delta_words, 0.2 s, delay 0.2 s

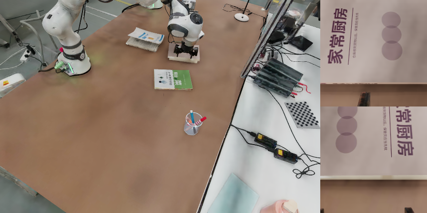R 223 803 1036, 2 94 34, 100 1 -8, 88. L 248 798 1279, -3 87 -50, -100 1 8, 0. Camera 881, 6 80 60, 100 -8 0

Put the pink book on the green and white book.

R right 6 down 8 away 8 tipaway 0 L right 1 down 4 away 12 tipaway 0 open 1
